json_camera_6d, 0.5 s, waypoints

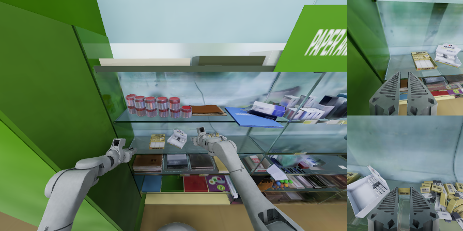R 177 190 830, -9 10 99, 99 -10 10, 40. L -276 233 675, 8 11 99, 100 5 -8, 25. Base. Camera 638, 0 -87 -50
{"right": {"position": [0.177, 0.190, 0.830], "rotation": [-0.106, -0.990, 0.095, 0.991, -0.097, 0.098], "gripper": 0.040}, "left": {"position": [-0.276, 0.233, 0.675], "rotation": [0.059, -0.993, 0.103, 0.995, 0.050, -0.085], "gripper": 0.025}, "base": [0.000, 0.000, 0.000]}

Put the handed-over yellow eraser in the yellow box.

{"right": {"position": [0.153, 0.201, 0.772], "rotation": [-0.022, -0.992, 0.124, 1.000, -0.021, 0.012], "gripper": 0.028}, "left": {"position": [-0.277, 0.234, 0.675], "rotation": [0.060, -0.993, 0.106, 0.995, 0.051, -0.081], "gripper": 0.025}, "base": [0.000, 0.000, -0.001]}
